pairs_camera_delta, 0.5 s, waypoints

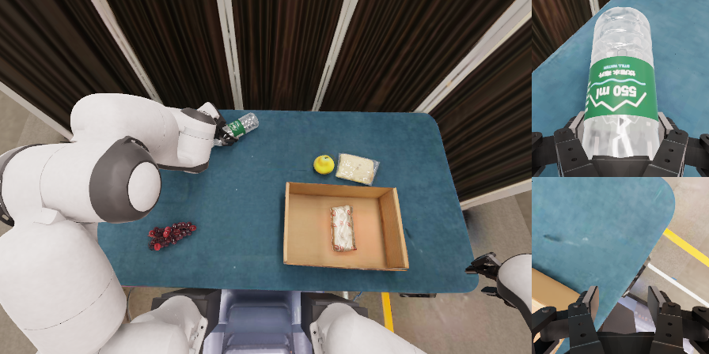R 546 262 608, -1 36 93, 52 80 -30, 46. L -141 -176 962, 51 -4 86, 56 78 -29, 61. Camera 865, 1 -36 -93

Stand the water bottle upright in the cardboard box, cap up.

R: position x=+0 y=+0 z=+0 grip=-1 | L: position x=+21 y=-26 z=-163 rotation rx=-23.9 ry=-2.3 rz=-24.6 grip=-40
